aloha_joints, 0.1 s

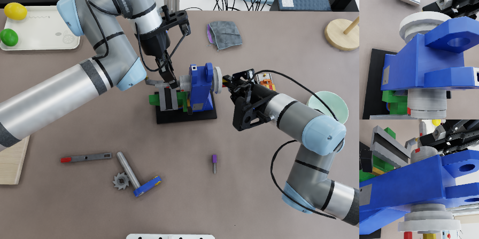R joints 30 -73 93 -21 74 321, 551 -167 175, 72 49 -49, 54 5 84, 16. L joints -46 -151 -59 -103 -151 20, 545 -7 176, -40 -34 -85, -88 -10 46, 22. Camera 211 -16 774, 34 -2 -94, 0 -100 1
[-0.809, -2.644, -1.029, -1.791, -2.639, 0.342, 0.25, 0.531, -1.279, 1.620, -0.372, 1.298, 5.595, 0.18]

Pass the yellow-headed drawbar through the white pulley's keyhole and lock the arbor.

[-0.800, -2.627, -1.073, -1.808, -2.585, 0.317, 0.00, 0.599, -1.263, 1.672, -0.533, 1.493, 5.680, 0.00]
